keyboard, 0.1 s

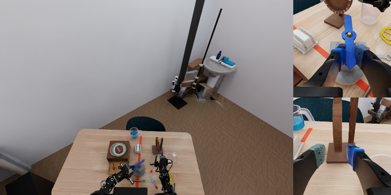R 109 1068 402, -8 26 96, 100 2 8, 34. L -87 1064 307, 74 31 59, 62 0 -78, 14. Camera 1204, 0 71 71, 100 -1 0

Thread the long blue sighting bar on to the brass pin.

R> x1 L> a2 f1 x14
